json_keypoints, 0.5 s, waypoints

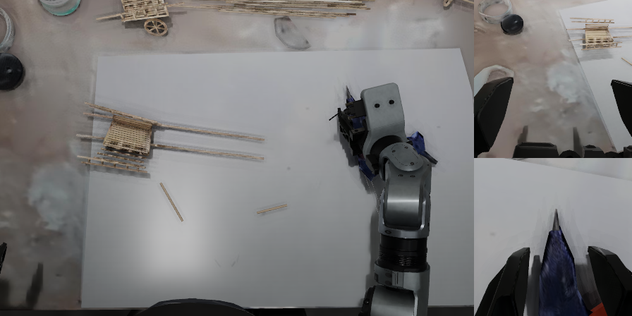R 370 -213 36, 68 20 -71, 27 -96 -1, 45. L 152 292 182, 78 -25 -57, -28 -96 4, 82. Camera 150 6 876, 16 -4 -99, 4 -100 5
{"right": {"points": [288.2, -237.0, 120.8, 360.5, -181.3, 36.3, 378.5, -244.3, 35.6]}, "left": {"points": [58.3, 322.6, 250.5, 137.4, 243.4, 183.7, 166.3, 340.9, 179.9]}}

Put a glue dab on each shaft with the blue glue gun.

{"right": {"points": [289.0, -235.5, 102.7, 361.0, -180.0, 17.9, 378.7, -242.3, 16.9]}, "left": {"points": [58.3, 322.6, 250.6, 137.3, 243.4, 183.7, 166.3, 340.9, 179.9]}}
